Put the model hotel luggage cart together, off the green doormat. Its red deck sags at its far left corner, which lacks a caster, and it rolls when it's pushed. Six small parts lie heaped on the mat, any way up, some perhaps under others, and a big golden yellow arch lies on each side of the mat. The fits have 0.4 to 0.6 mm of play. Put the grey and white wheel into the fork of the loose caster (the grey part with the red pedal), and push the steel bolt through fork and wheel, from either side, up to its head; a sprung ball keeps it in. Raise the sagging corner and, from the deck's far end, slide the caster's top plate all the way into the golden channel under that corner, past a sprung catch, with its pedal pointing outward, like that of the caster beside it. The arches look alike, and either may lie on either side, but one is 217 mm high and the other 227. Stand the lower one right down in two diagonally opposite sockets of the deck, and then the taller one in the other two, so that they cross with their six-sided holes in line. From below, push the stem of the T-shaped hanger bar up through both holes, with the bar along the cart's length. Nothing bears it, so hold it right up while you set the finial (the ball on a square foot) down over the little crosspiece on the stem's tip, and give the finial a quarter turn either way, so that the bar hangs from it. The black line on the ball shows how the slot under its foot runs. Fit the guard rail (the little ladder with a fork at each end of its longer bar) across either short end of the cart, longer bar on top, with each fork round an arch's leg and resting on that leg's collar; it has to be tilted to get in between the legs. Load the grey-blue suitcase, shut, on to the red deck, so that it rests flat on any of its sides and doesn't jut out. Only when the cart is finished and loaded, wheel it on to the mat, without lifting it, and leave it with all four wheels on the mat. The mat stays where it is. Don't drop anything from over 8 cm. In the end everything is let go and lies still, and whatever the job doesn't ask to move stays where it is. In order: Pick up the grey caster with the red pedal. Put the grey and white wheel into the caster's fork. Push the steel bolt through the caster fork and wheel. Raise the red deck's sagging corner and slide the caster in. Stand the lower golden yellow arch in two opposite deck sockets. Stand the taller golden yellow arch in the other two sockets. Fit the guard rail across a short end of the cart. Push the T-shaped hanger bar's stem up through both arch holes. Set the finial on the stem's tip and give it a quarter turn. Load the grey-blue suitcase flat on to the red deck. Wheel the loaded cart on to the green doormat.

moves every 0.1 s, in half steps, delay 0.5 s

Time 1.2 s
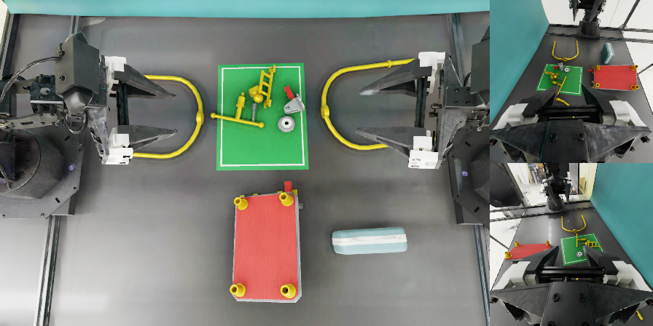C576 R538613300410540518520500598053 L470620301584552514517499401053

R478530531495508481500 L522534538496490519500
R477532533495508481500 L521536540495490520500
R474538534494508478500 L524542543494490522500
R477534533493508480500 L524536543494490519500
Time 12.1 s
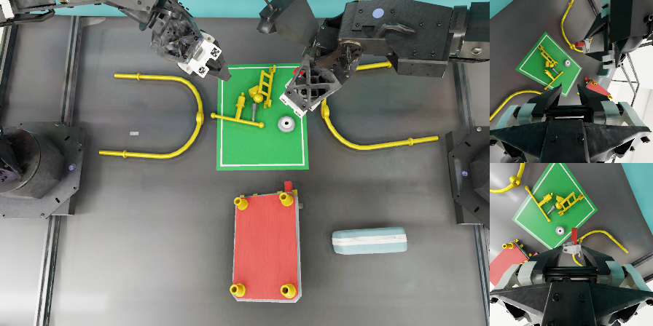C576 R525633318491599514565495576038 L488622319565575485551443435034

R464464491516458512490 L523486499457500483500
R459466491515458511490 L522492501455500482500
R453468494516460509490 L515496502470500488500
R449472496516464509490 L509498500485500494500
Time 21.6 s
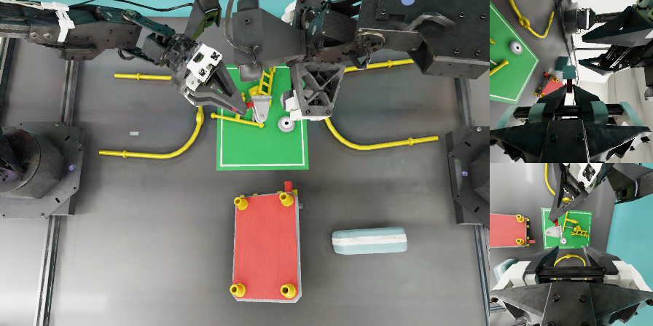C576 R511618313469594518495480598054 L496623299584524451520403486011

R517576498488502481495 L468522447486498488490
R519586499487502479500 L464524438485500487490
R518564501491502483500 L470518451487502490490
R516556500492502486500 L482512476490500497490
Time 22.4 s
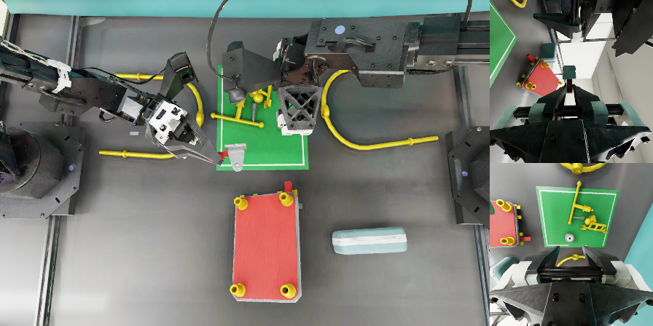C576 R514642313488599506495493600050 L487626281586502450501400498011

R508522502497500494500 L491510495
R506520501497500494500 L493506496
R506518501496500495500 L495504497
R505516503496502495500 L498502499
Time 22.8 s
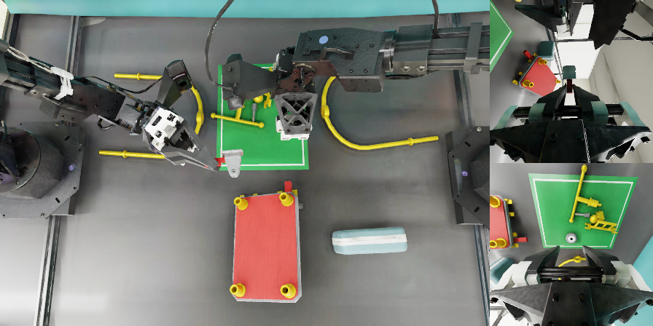C576 R516651313496600502495498600050 L486626280587499450499400500011

R505516503496502495500
R505510503
R506504501
R504500500
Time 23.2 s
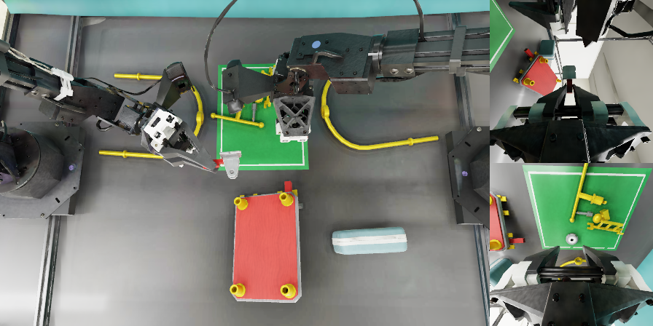C576 R516654313498600500495500600050 L485627279587500450500400501011

R503500502
R503500502
R505502503
hold
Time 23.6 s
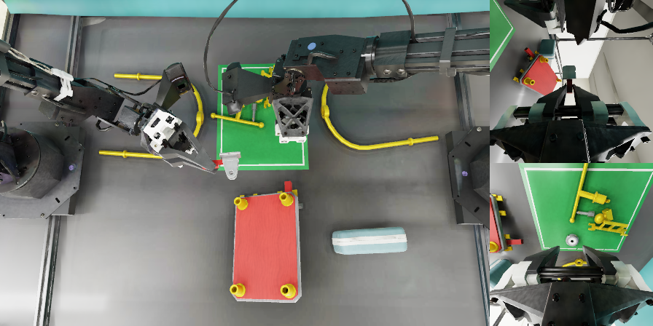C576 R516656313500600499496501600050 L485627279587500450500400501011

hold
hold
hold
R501516498
R501528498
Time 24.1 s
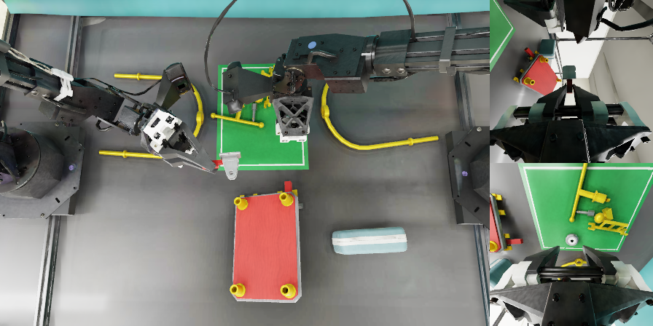C576 R516656313501600498496502600050 L485627279587500450500400501011

R504534498499498497500
R506528497
R507524495
R507522495
R506522494
R506522494
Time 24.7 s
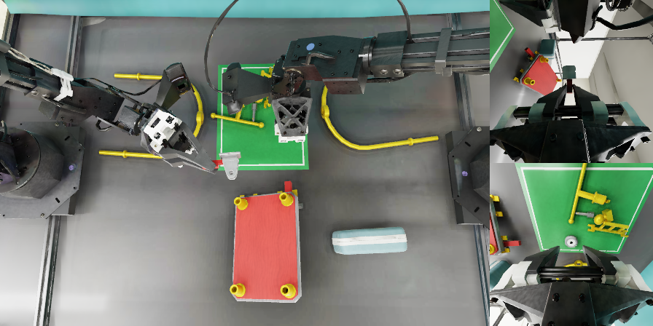C576 R516658313500600498496502600050 L485627279587500450501400501011

R505522496
R505522496
R507516495
R507510495
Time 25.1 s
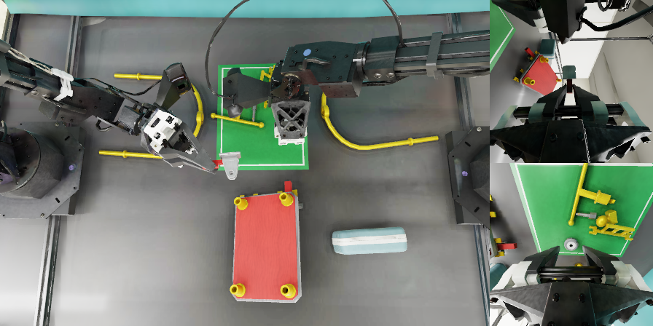C576 R516662313501600498496502600050 L485627279587500450501400501011

R507506495
R507506495
R507506495
R505506496
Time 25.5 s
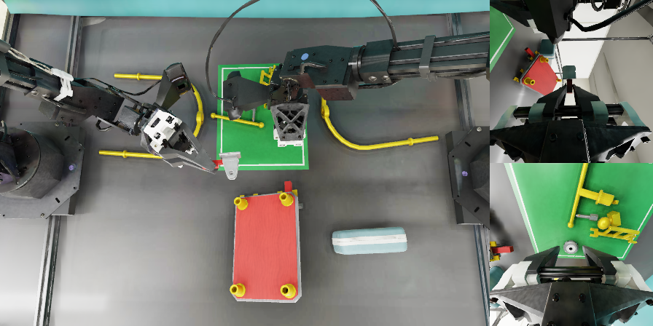C576 R516665313501600498496502600050 L485627279587500450501400501011

R504504498
hold
hold
R501500498500500500460
R501500498500500500460
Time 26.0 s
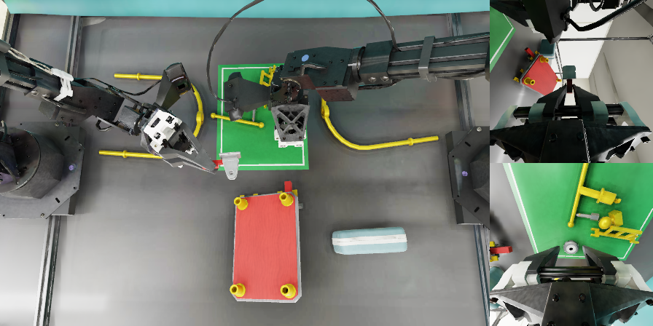C576 R516665313501600498496502600050 L485627279587500450501400501011

R501500498500500500463
R501500498500500500466
R498498499502500501466
R498498499502500501466
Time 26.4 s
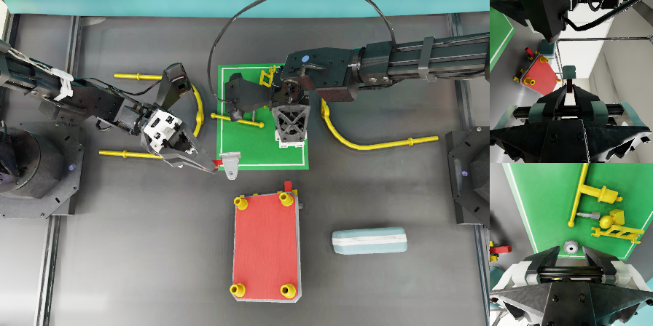C576 R517666313501600498496502600037 L485627279587500450501400501011

hold
hold
hold
hold
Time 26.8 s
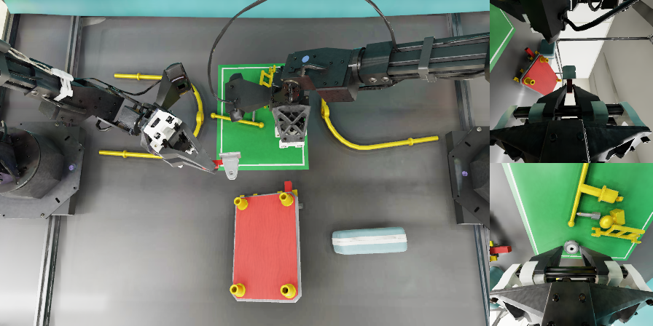C576 R517666313501600498496502600035 L485627279587500450501400501011

hold
R498466499
R499434497
R496406479501514503490
R487396465502528504490
R477402448502534505490
R474410440500536504490
R471416438502538505490
R468420438502540505490
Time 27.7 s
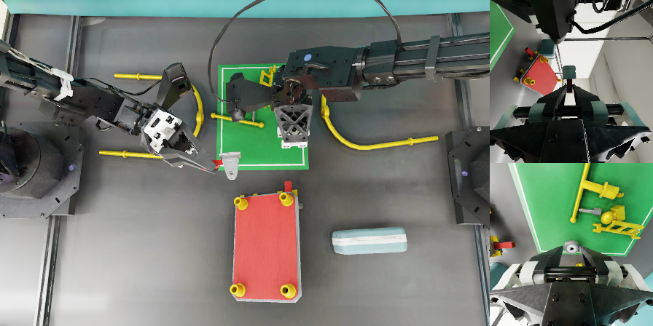C576 R518661312503600498497502600035 L485627279587500450501400501011

R467426437502540504490
R464428438502540504490
R461432439500540504490
R458436440500540504490
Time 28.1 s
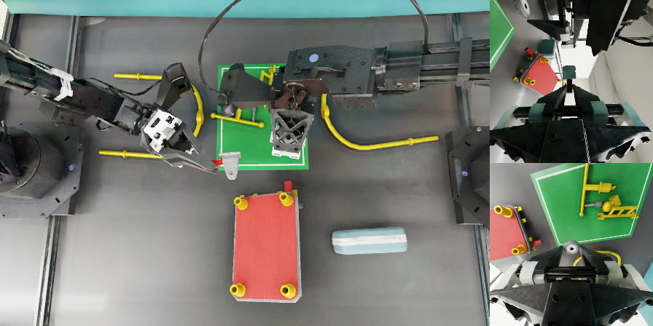C576 R516646301503600498523501597035 L485627279587500450501400501011

R454446439501540503490
R451454440502540501490
R467470461500524500490
R462472462501524503490
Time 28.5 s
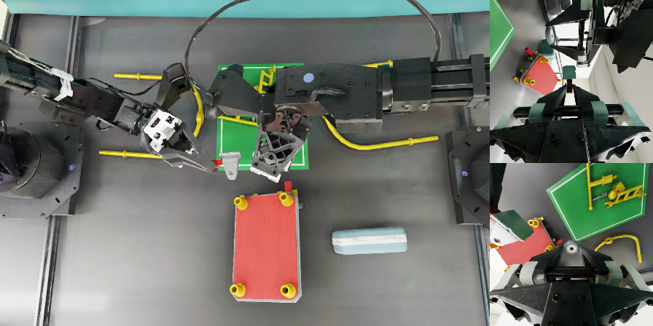C576 R512637291503600499545500589035 L485627279587500450501400501011

R457472462501530503490
R463476468501524503490
R467478465500520500490
R464480470500520500490
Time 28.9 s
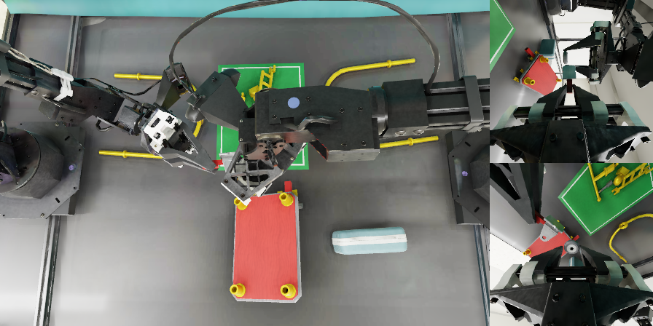C576 R505629280502600498566500575035 L485627279587500450501400501011

R465482476502520501490
R469482478501516503490
R478484485501510503490
R485494498501506503490
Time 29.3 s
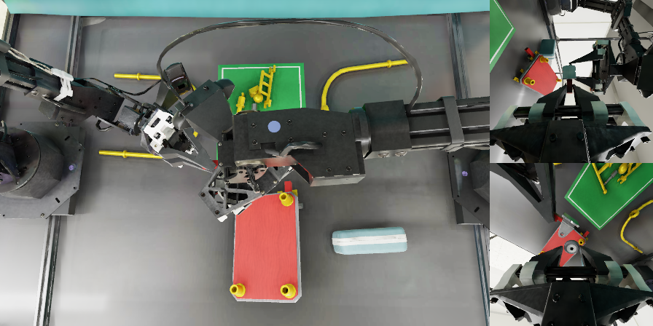C576 R500626273501600498577500564035 L485627279587500450501400501011

R486500508501506503490
R488504514
R486502517501506503490
R486504520501506503490
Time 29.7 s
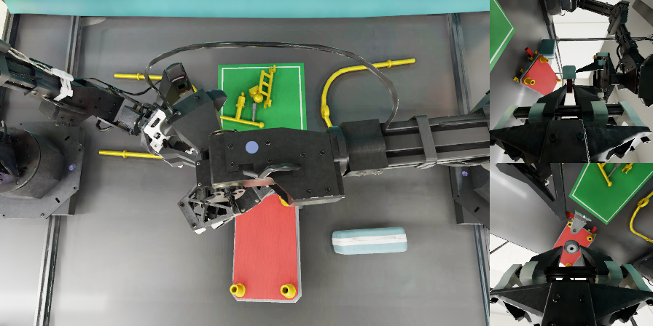C576 R495625268502600499584499555035 L485627279587500450501400501011

R486506520501506503490
R488500521
R491498520
R493494517
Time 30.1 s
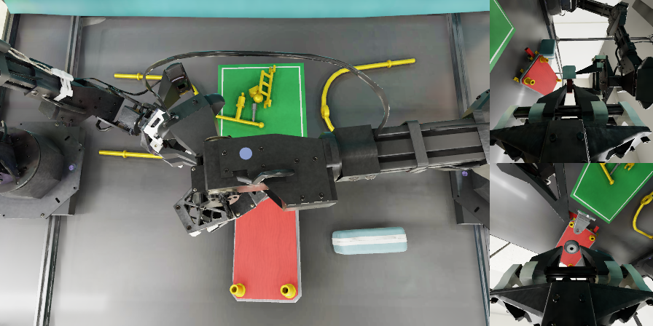C576 R494626267502600499585499553035 L485627279587500450501400501011

R494494515
R494494515
R494494515
R495494513
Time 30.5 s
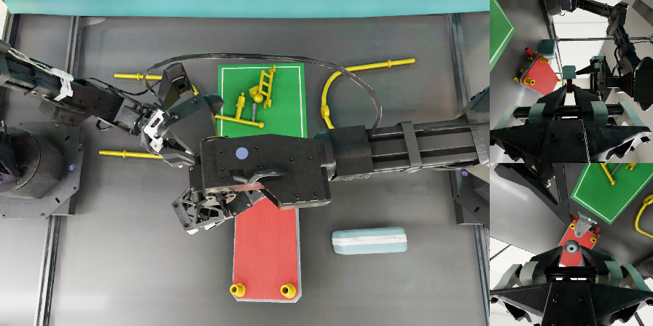C576 R493628268501600498586500551035 L485627279587500450501400501011

R495494509
R498496503
hold
hold
hold
